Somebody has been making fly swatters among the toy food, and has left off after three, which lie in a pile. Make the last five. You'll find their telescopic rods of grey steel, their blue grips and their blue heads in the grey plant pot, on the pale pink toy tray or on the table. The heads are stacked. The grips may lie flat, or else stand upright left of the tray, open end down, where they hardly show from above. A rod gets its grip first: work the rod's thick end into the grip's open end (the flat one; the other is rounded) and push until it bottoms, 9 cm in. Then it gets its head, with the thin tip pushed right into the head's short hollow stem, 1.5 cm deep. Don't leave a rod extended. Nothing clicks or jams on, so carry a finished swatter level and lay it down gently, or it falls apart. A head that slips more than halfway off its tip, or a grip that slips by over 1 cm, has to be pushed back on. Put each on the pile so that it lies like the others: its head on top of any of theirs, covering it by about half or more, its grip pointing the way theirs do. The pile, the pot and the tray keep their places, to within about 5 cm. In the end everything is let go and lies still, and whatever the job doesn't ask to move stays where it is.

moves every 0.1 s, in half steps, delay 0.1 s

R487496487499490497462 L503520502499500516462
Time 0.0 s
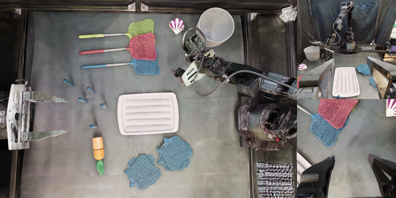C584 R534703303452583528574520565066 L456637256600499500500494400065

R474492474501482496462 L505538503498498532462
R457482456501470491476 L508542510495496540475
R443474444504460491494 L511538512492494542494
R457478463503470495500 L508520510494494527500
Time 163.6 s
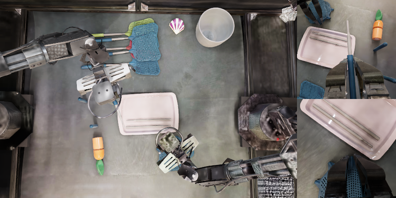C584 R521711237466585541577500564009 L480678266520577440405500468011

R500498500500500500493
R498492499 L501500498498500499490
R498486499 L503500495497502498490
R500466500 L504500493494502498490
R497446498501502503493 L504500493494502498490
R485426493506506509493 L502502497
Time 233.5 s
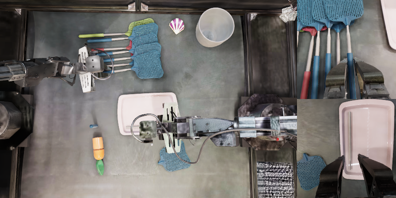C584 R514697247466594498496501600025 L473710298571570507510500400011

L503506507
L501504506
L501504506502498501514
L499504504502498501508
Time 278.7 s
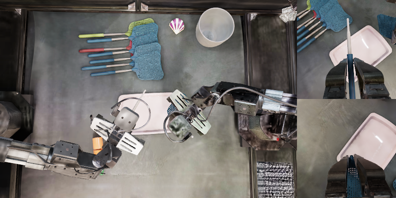C584 R525688253459583462431500573008 L493678257535577554585498447011

R502476556489492510494 L531506504498498503490
R503474562489486510494 L544506505
R507470581486486510494 L555506507496496502490
R503474562490492508494 L540504505
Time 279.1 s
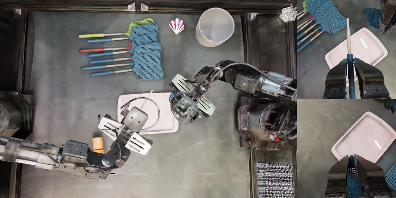C584 R527685263460579454425501566008 L500677257534577553585499447011

R504476560489492510494 L539506509
R505474565488486511494 L546504513498498503490
R507470581486486510494 L551504517
R505476565490490508494 L538504515
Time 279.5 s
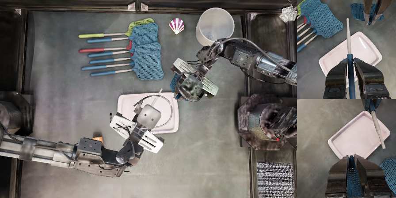C584 R529682274461574446420502560008 L507677259533578553585499448011

R501476553490490508494 L526504515497498501490
R500478548492490509494 L520502510
R500478548493492507494 L518504512
R501480543494494506494 L515504510
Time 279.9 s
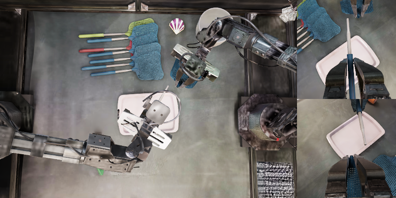C584 R529680282462570440416502555008 L511677261533579552585499448011

R502482534494494506494 L513504509
R500482529496494507494 L512504508499498502490
R494482520497496505494 L508502505
R488480511497496505494 L504504505
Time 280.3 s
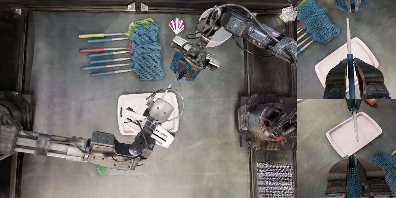C584 R529679286464568437414502552008 L512677262532579552586499448011

R488482504497496505494 L502504504
R488484500497498505494 L503504502
R488484492 L503504502
R488486492 L503502502
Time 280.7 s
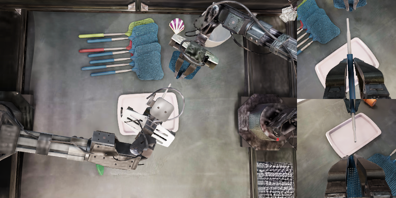C584 R528678286464567435414502550008 L512677262532579552586500449011

R491486496
R492486497
R493486500
R494488501
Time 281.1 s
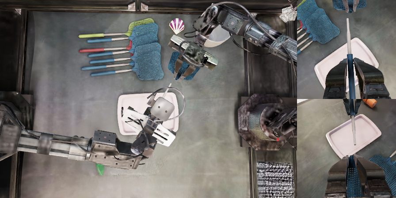C584 R528678285464567435413502550008 L513677262532579552586499449011

R496486499
R496488499
R497490501
R497492501
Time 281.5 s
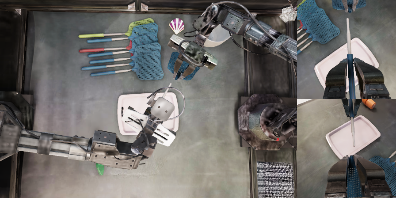C584 R527677285463566435414502550008 L513677262532579552586499449011

R500496500
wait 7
R498502503
R497504505
R493504503
R490506501
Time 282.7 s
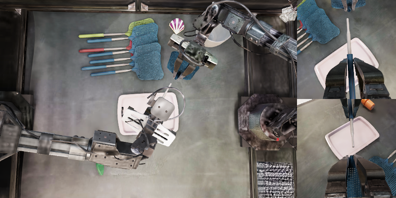C584 R527676285463566435414501550008 L513677262532579552586499449011

R489506498
R492508495
R493506496
R494508498
